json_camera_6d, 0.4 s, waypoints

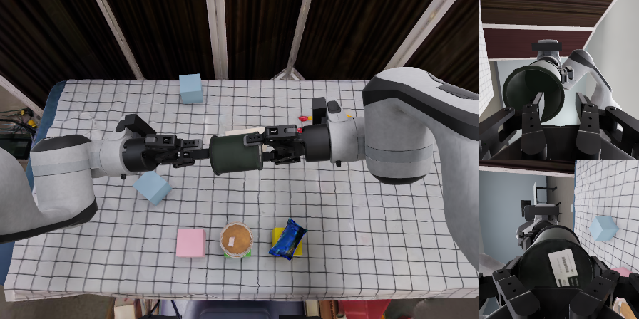R 27 -20 592, -97 10 22, 24 36 90, 81. L -86 -20 580, 97 -8 -22, -23 -36 -90, 40. Camera 838, 1 -37 -93
{"right": {"position": [0.027, -0.020, 0.592], "rotation": [-0.005, -0.926, 0.376, 0.243, 0.364, 0.899], "gripper": 0.081}, "left": {"position": [-0.086, -0.020, 0.580], "rotation": [0.009, -0.930, 0.366, -0.232, -0.358, -0.904], "gripper": 0.040}}

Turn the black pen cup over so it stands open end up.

{"right": {"position": [0.027, -0.020, 0.593], "rotation": [-0.005, -0.926, 0.377, 0.243, 0.364, 0.899], "gripper": 0.041}, "left": {"position": [-0.046, -0.028, 0.569], "rotation": [-0.006, -0.928, 0.374, -0.243, -0.361, -0.900], "gripper": 0.038}}
